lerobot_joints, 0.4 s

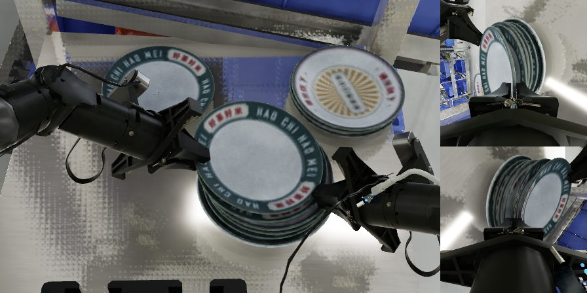R joints -8 71 -26 75 42 -26, 266 -187 89, 47 59 -65, 40 51 76, 0. L joints -26 100 -66 -62 46 5, 311 -9 115, 10 -75 -65, -11 64 -76, 7. Camera -126 -13 762, 57 -4 -82, -1 -100 4
{"right_j1.pos": -7.9, "right_j2.pos": 70.8, "right_j3.pos": -26.3, "right_j4.pos": 74.7, "right_j5.pos": 41.6, "right_j6.pos": -26.1, "right_grip.pos": 0, "left_j1.pos": -25.9, "left_j2.pos": 100.5, "left_j3.pos": -65.8, "left_j4.pos": -61.8, "left_j5.pos": 46.0, "left_j6.pos": 5.3, "left_grip.pos": 8}

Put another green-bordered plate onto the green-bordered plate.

{"right_j1.pos": -7.9, "right_j2.pos": 71.0, "right_j3.pos": -25.9, "right_j4.pos": 74.3, "right_j5.pos": 41.2, "right_j6.pos": -25.8, "right_grip.pos": 0, "left_j1.pos": -18.8, "left_j2.pos": 98.6, "left_j3.pos": -70.4, "left_j4.pos": -61.9, "left_j5.pos": 52.1, "left_j6.pos": 2.6, "left_grip.pos": 0}
